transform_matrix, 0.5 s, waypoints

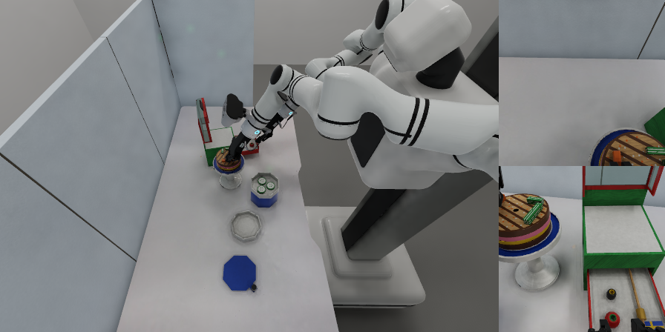R 346 -248 92, 63 14 -76, 23 -97 1, 28. L 449 -67 164, 50 1 -87, 4 -100 1, 7. Camera 375 431 730, 0 -64 -77, -100 -1 0
right matrix: 0.743 0.228 0.629 0.346 0.179 -0.974 0.142 -0.248 0.644 0.007 -0.765 0.092; gripper: 0.028
left matrix: 0.867 0.043 0.497 0.449 0.042 -0.999 0.013 -0.067 0.497 0.010 -0.868 0.164; gripper: 0.007

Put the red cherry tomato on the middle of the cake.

right matrix: 0.743 0.229 0.629 0.367 0.179 -0.973 0.143 -0.243 0.645 0.006 -0.764 0.067; gripper: 0.029
left matrix: 0.853 -0.036 0.520 0.445 -0.023 -0.999 -0.030 -0.063 0.521 0.014 -0.854 0.191; gripper: 0.022
